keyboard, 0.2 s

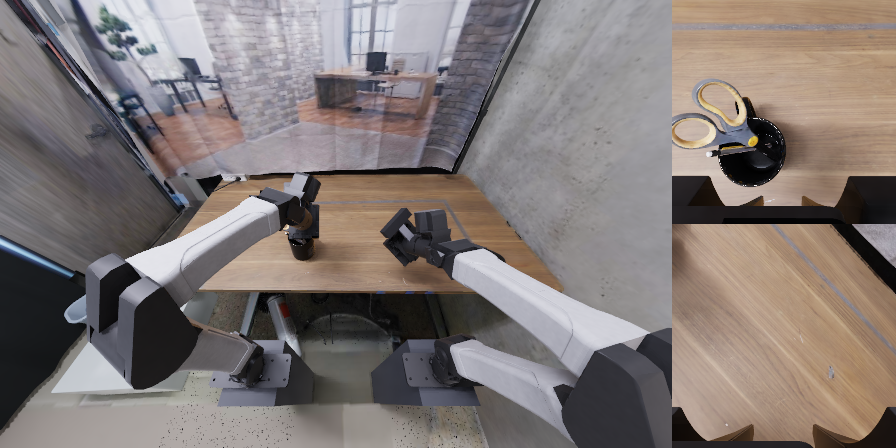R 219 519 373, -22 68 70, 69 -39 60, 56. L -96 469 382, 2 81 59, 100 -2 -1, 37. Camera 634, -1 73 69, 100 1 0

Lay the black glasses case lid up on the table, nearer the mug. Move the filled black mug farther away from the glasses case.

R> d54 f4 s1 k6 e1 l2 L> x1
